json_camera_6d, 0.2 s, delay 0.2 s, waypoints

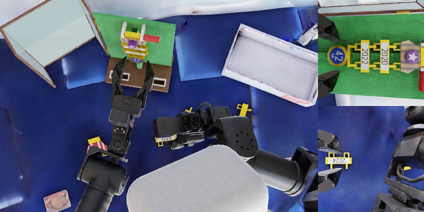R 24 91 1069, -42 23 88, -15 -97 18, 31. L -65 -132 1034, 18 -97 18, 98 18 -4, 61. Camera 1132, 0 -19 -98
{"right": {"position": [0.024, 0.091, 1.069], "rotation": [-0.894, 0.055, -0.444, -0.151, -0.971, 0.183], "gripper": 0.031}, "left": {"position": [-0.065, -0.132, 1.034], "rotation": [-0.007, -0.183, -0.983, 0.983, 0.179, -0.041], "gripper": 0.061}}

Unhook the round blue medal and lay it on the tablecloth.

{"right": {"position": [0.025, 0.091, 1.069], "rotation": [-0.895, 0.059, -0.443, -0.151, -0.973, 0.176], "gripper": 0.032}, "left": {"position": [-0.063, -0.132, 1.034], "rotation": [-0.004, -0.182, -0.983, 0.982, 0.185, -0.038], "gripper": 0.059}}
